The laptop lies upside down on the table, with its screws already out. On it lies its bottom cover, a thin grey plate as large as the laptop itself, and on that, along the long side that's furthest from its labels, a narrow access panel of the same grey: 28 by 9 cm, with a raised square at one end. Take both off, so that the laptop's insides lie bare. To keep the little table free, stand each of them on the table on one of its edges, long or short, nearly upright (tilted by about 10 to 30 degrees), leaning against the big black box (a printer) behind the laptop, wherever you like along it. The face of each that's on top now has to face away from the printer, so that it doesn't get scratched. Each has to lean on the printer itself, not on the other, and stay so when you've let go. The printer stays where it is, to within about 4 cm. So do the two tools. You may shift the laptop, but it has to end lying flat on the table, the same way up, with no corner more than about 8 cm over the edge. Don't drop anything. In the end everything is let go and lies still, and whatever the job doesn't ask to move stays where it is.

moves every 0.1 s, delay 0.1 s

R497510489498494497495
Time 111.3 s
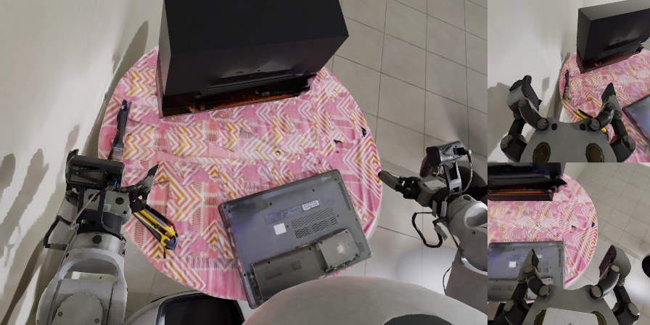C565 R639667319474556578595500532121e638655197 L489658306504524597600503495121e472635166

R494521478496488494495
R497521480496490494500
R497521480496490494495
R494523476496488493500
R496521479496491495500
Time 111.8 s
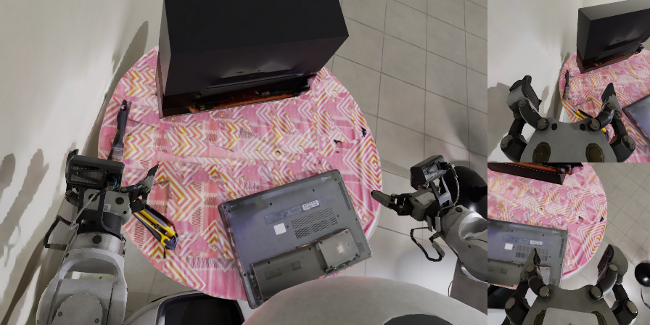C565 R636678308465564568585491552113e643650190 L489658306504524597600503495121e472635166

R496521479496489495500e523481484
R494524475495486493500e531475484
R496520479495490494500
R495517481496489494494
R494518479496484493494e530477495
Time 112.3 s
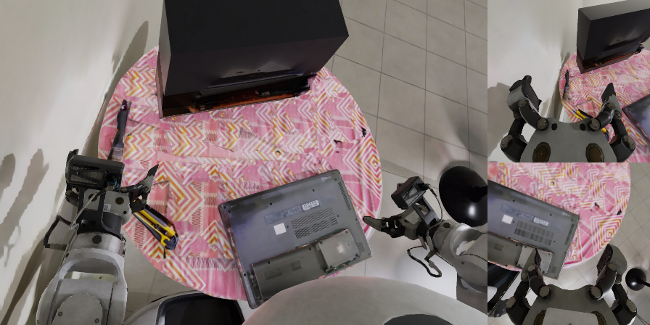C565 R634686299460571558573487567110e651642185 L489658306504524597600503495121e472635166

R494519478495483493494e539472499
R495519477494482491500
R495514481495481492500
R495510485496482493500e535476514
R496508488496482493500e539472518
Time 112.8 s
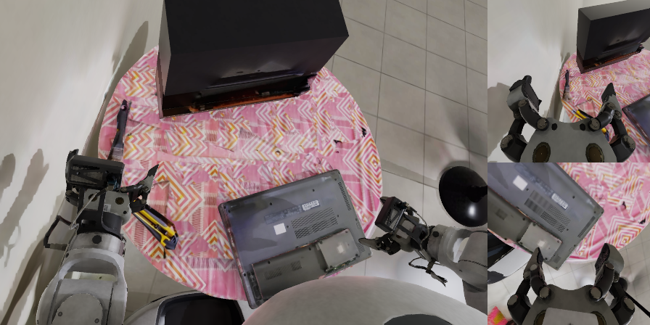C565 R631693289454581538544484588105e666632189 L489658306504524597600503495121e472635166

R496508485495480493500
R497506487496481493500
R497505489496482493500e530474526
R496505490496481493500e533469531
R497507487496480492500
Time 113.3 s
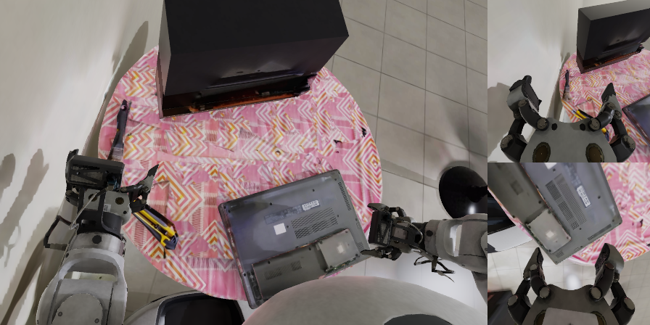C565 R629695284455587519515486598105e679622199 L489658306504524597600503495121e472635166

R497507487496481493500
R496505488496482494500e521473535
R498509489496481493500e521469543
R499513489496480492500
R500514493497485494500
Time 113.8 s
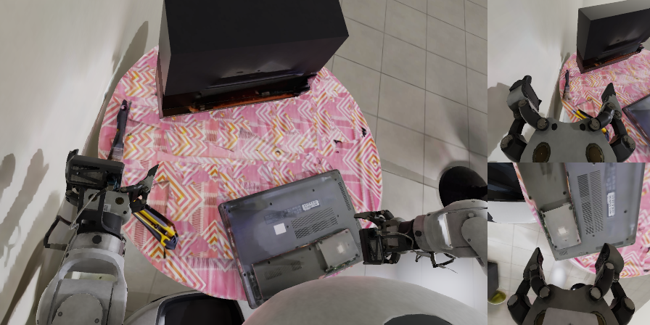C565 R627699278463593499481493598105e688609217 L489658306504524597600503495121e472635166

R501512499498491497500e508468546
R502511500498494497500e505465546
R504511496498493496500
R504509496498494497500
R503507497498496498500
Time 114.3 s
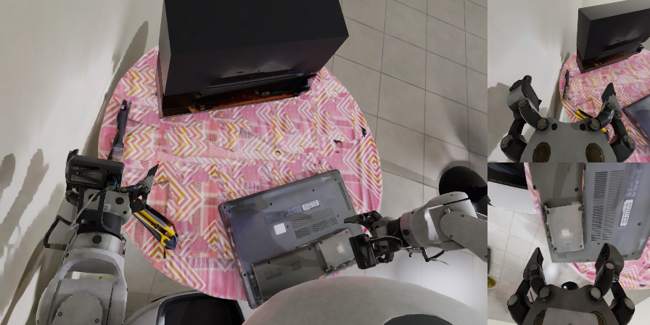C565 R627704278466594494470495595105e690595237 L489658306504524597600503495121e472635166

R503507497499496498500
R502507498499496498500e493485527
R501506499499497498500e493488524
R502504498499498498500
R501502498
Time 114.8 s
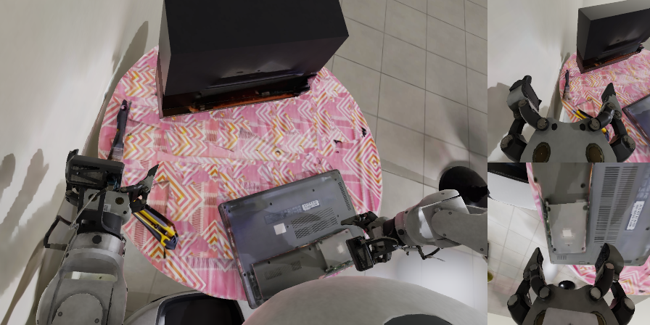C565 R627707278469595491465497594105e688589248 L489658306504524597600503495121e472635166

hold
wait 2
R500502500
R498504500
R497505500501500500500
R498506499
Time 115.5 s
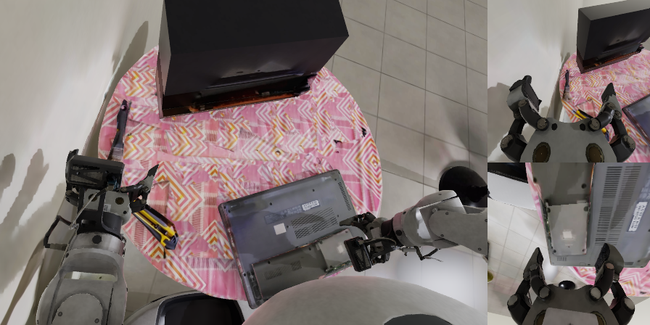C565 R626708278469595492465496594105e687589250 L489658306504524597600503495121e472635166

R499507499
R500506499
R500506499
R499506499
R500506499
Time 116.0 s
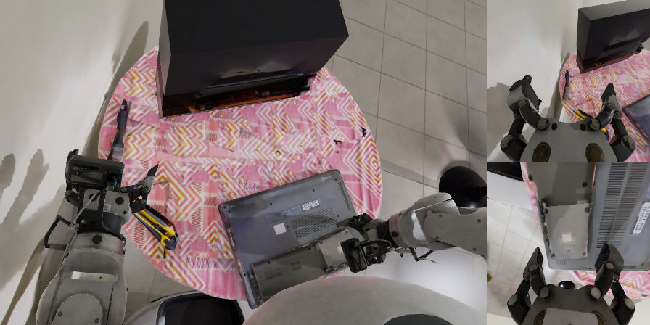C565 R626711278469595492465496594105e685589254 L489658306504524597600503495121e472635166

R500506499
R500506500
R499506499
R500506499
R500506499
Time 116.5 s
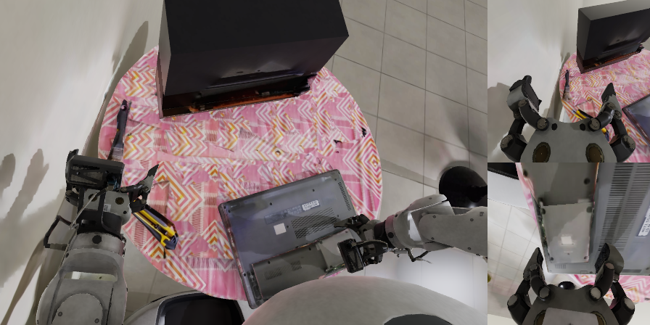C565 R626714278469595492465496594105e684590256 L489658306504524597600503495121e472635166

R500500500
R500500500500500500500
hold
hold
hold
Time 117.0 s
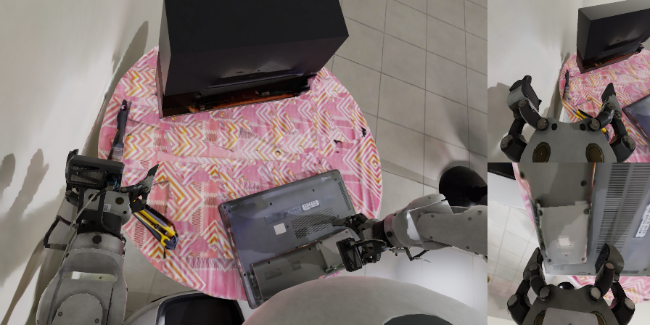C565 R625714279468595493465495594105e684590257 L489658306504524597600503495121e472635166

hold
R501500497499500500460
R503499495499500500460
R505501494499500499460
R505503491497500499460
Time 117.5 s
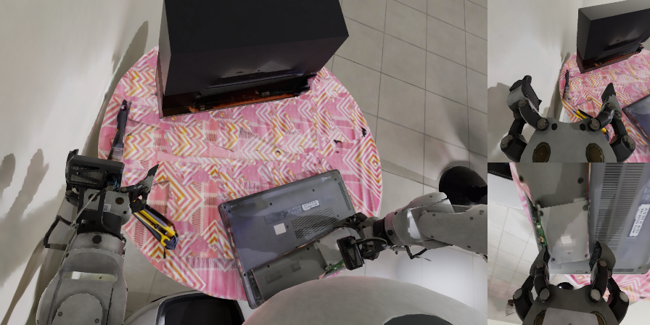C565 R625713279467594494465494594082e684589256 L489658306504524597600503495121e472635166

R504503492498500499460
R504503493498500499460
R504503493
R504503493
R504503493
R504503493
R504503493
R505496492497500498490
R505489490497499498490
R502484494
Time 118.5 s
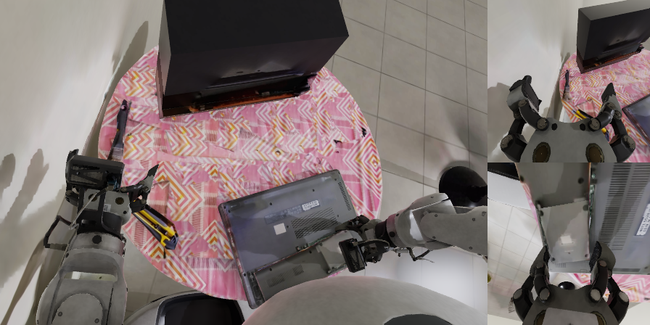C565 R627711276470595490464498593082e685589254 L489658306504524597600503495121e472635166

R499481499500500500490
R499488501
R497495503
R498499500
hold
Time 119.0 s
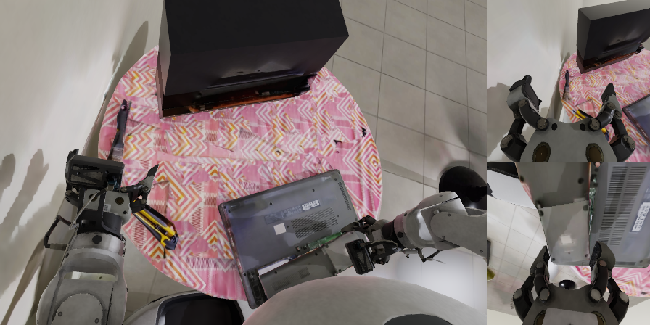C565 R627707276470595490464498593082e688589247 L489658306504524597600503495121e472635166

hold
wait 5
R497486510503499500490
R494472520506497500490
R488465537511493500490
R485465547515489499490
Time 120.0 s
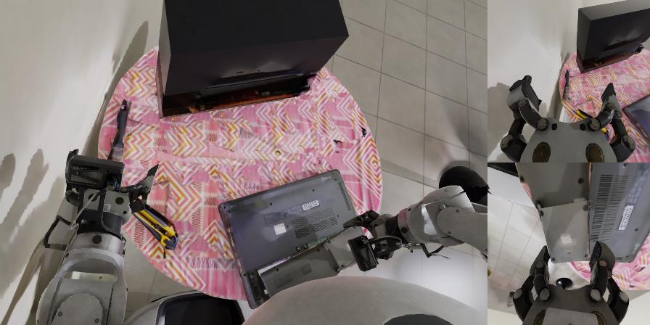C565 R625699283471595495460492591082e688588246 L489658306504524597600503495121e472635166

R486466550516486497490
R486467548515486497490e487470528
R487467549515486497490e485469526
R488466549515486496490
R488466550515487496490
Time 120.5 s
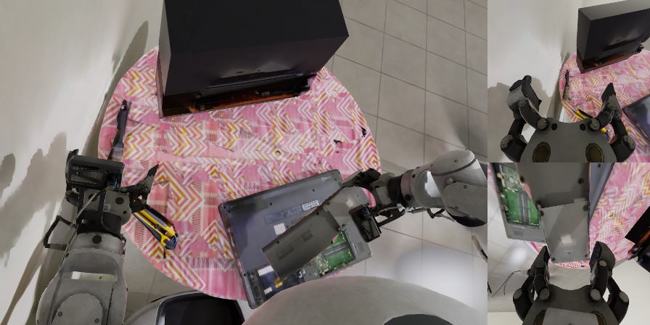C565 R617682307473595515439472574082e683577255 L489658306504524597600503495121e472635166

R487466550515487496490
R488467549515487496490
R488468548515487496490
R489470546515487496490
R489472544515487495490
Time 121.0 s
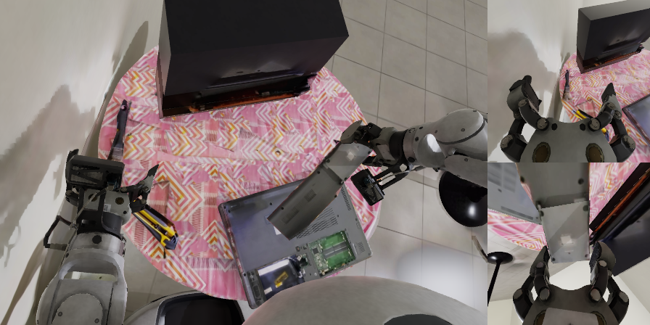C565 R610666331473590533422459547082e676568263 L489658306504524597600503495121e472635166

R491477539514489494490
R491480534513489494490
R494488522508492496490
R495488523509492495490
R494487528512490494490
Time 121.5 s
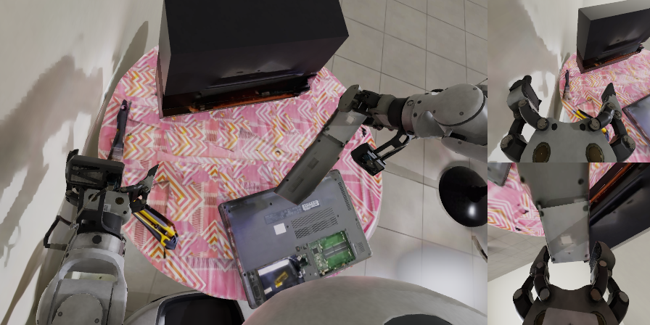C565 R606657346473584546412459523081e670563268 L489658306504524597600503495121e472635166

R493486530513489492490
R494490528513489491490
R494492526514489491490
R495494524514489491490
R496495522513489490490
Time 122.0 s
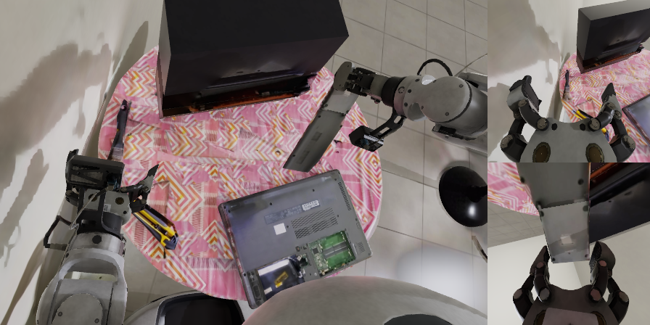C565 R601651361473573562404472492081e662560273 L489658306504524597600503495121e472635166

R496495523513490490490
R495498523513490491490
R496502521511492493490
R499504514506495495490
R499506510504497497490
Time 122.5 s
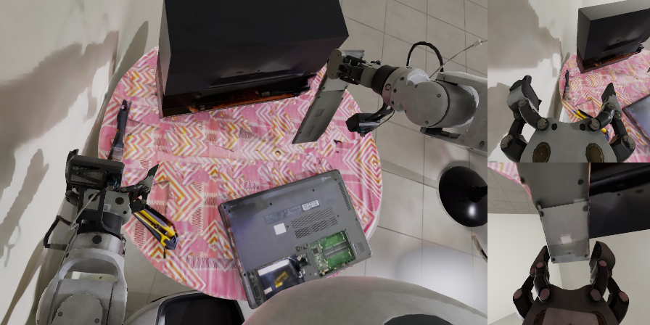C565 R598650370471565571404486475081e657561278 L489658306504524597600503495121e472635166

R499507509503498498490
R500508508502499498490
R500505508502499498490
R500504507
R500503506502499499490
